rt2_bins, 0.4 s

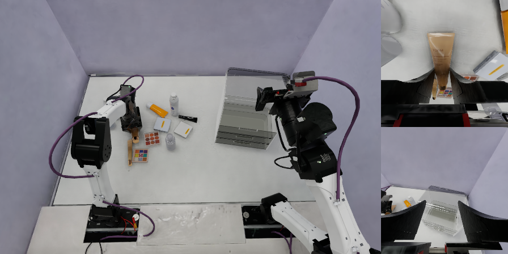R 286 -248 439, 99 9 7, 9 -99 5, 86. L 399 266 20, 29 6 -96, 22 -98 1, 39. Camera -156 15 940, 52 -2 -85, -2 -100 1

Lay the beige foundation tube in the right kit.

0 128 128 128 128 128 128 0 124 123 167 128 126 125 255
